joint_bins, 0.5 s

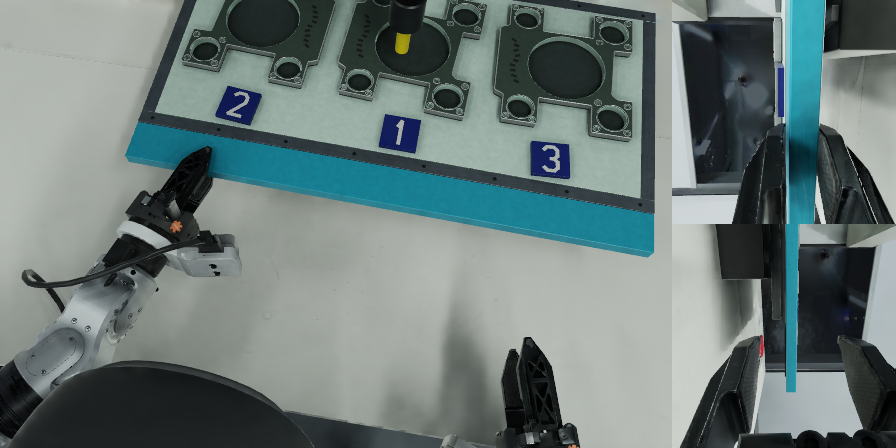R joints 38 -34 -10 -35 -55 -13 -14, 219 -193 114, 97 26 -1, 1 0 100, 46. L joints -9 45 -24 -21 51 20 1, 349 143 113, 97 -25 -2, -2 0 -100, 14. Camera 70 -55 682, 39 9 -92, 21 -98 0

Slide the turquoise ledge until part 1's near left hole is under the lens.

128 127 128 128 129 127 128 139 103 112 116 144 135 135 119 10
